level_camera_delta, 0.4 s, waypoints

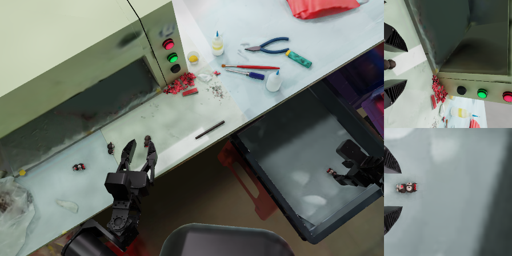R 412 1104 161, -18 97 16, 66 0 76, 47. L -219 816 201, 7 34 94, 100 0 -7, 41. Camera 878, -9 95 29, 100 10 0

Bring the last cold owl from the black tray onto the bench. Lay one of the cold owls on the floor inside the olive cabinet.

R491550501500500500499 L501540519500500500501
